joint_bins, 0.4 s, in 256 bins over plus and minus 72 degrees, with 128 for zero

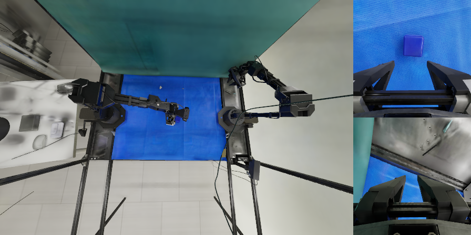R joints -85 -12 40 0 59 71, 268 -442 107, 5 0 -100, -91 -42 -4, 18. L joints 0 21 5 -3 51 13, -8 -12 74, -4 -23 -97, -98 19 -1, 56. Camera -163 2 786, 21 -4 -98, 2 -100 5

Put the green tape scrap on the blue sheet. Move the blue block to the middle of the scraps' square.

98 130 137 128 119 130 77 128 128 128 128 128 128 254
